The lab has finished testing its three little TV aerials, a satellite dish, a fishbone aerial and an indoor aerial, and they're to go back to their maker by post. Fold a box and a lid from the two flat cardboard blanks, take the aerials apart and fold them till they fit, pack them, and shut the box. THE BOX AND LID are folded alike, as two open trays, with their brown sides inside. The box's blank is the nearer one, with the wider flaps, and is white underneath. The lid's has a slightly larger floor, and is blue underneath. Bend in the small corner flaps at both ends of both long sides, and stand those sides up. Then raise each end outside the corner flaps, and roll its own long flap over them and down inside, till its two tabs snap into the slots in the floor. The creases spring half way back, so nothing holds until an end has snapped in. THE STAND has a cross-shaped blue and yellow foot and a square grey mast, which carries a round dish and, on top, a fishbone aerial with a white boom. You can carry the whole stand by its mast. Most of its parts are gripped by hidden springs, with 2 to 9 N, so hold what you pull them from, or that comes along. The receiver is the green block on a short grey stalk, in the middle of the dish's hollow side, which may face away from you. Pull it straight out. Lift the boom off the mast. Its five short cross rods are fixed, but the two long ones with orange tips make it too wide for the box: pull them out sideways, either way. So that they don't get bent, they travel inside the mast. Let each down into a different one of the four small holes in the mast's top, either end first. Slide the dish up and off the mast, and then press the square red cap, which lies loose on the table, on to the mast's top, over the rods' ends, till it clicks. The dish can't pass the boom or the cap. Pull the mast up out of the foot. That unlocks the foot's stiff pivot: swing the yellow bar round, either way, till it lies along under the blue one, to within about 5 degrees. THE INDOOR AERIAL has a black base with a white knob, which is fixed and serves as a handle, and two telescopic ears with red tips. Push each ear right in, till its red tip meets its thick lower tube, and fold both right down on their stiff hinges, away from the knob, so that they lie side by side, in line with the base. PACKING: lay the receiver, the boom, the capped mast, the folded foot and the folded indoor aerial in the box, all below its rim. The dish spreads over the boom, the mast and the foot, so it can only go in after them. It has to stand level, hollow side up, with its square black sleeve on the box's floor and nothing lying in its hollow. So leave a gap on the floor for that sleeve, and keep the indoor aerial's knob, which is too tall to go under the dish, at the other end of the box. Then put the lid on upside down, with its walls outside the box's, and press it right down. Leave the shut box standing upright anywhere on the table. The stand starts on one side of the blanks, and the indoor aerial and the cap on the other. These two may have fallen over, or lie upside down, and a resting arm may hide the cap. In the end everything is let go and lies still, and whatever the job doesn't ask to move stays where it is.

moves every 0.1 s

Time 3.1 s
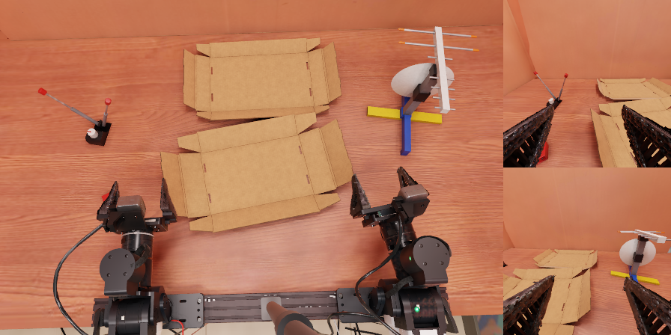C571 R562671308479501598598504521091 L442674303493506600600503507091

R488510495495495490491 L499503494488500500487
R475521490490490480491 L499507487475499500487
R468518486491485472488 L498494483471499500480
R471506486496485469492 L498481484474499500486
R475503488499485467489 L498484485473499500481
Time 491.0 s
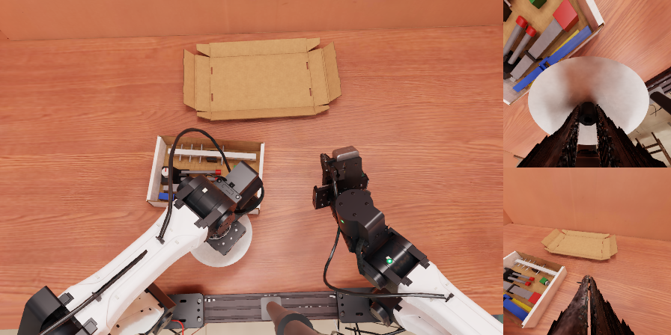C571 R536672317477532592597499525000 L481691283497600497578500437021

L505494560501473498490
L505495562502472498490
L507494564503471498490
L507493564503470498490
L506497563503470498490
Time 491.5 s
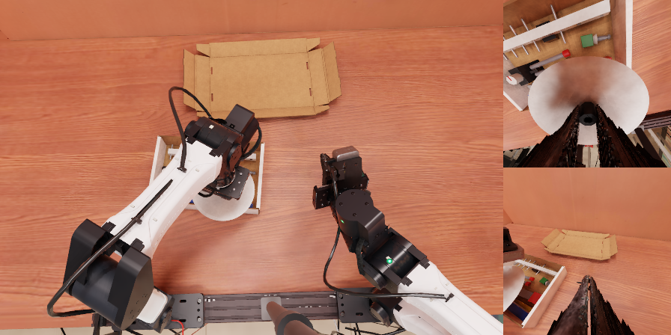C571 R536672317477532592597499525000 L483693307497600496595501469021

L504501561503470498490
L502511542502478498490
L501519525502487498490
L501512511501493498490
L499505503500496499490
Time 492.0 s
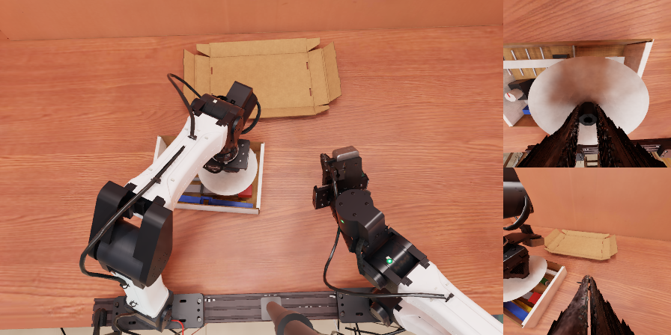C571 R536672317477532592597499525000 L484698320499600498599501489021

L497502500499497500490
L498501501
L498500502
L498500502
L498500502
L498500502
L498500502
L498500501
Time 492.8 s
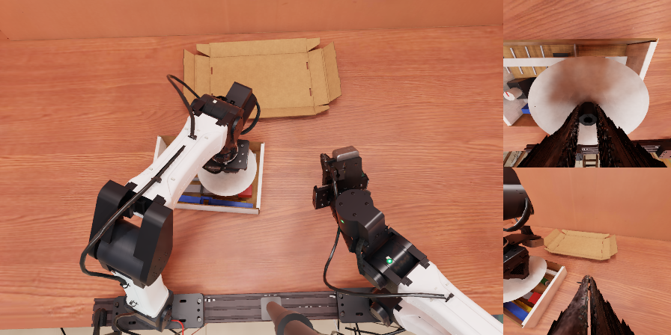C571 R536672317477532592597499525000 L484699320499600497600501491021

hold
hold
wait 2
L500506502
L499513502
L499518501
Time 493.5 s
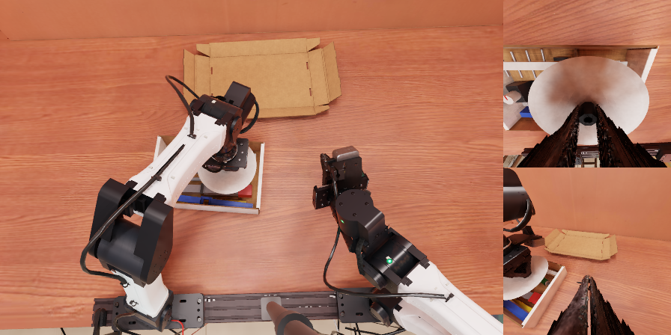C571 R536672317477532592597499525000 L483701321499600499600500492021

L498519497
L499518497
L499515497
L499511497
L499509497
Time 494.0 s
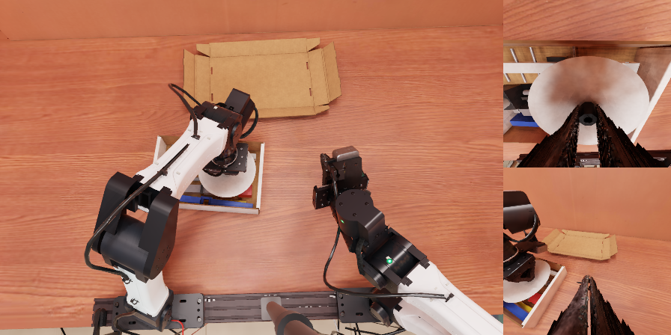C571 R536672317477532592597499525000 L483706321499600498600501492021

L499509498
L499510498
L499513498
L499516497
L499517497
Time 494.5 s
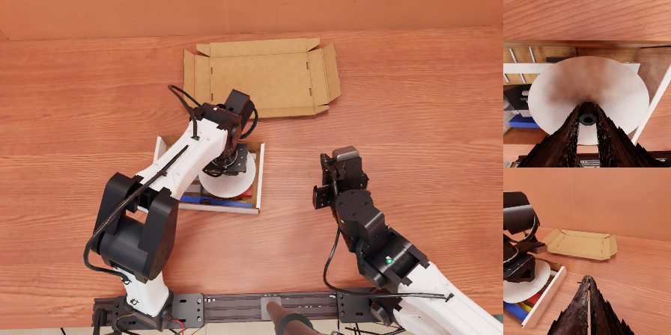C571 R536672317477532592597499525000 L483707321500600499600500492021

L499517497
L499517497
L499516497
L499516498
L499516498
L499517498
L499516498
L499517497
L499510497
L499504497
L499498498
L500492499
L499491502
L498491505
